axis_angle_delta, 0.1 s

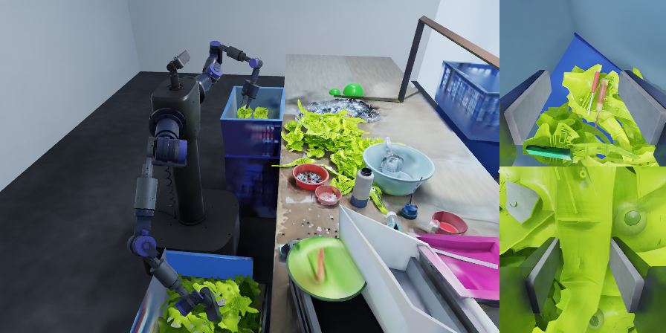R 237 -622 -408, 19 35 -92, 47 -85 -23, 36. L 225 637 154, -29 -20 -94, -57 82 0, 53. Camera 494 -1560 1135, -9 82 -56, 99 11 0

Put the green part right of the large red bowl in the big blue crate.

right position: -0.1 0.0 0.2; rotation: -0.11 -0.87 0.47 0.1; gripper: 5.4
left position: 0.1 -0.1 -0.2; rotation: 0.09 0.27 0.96 0.5
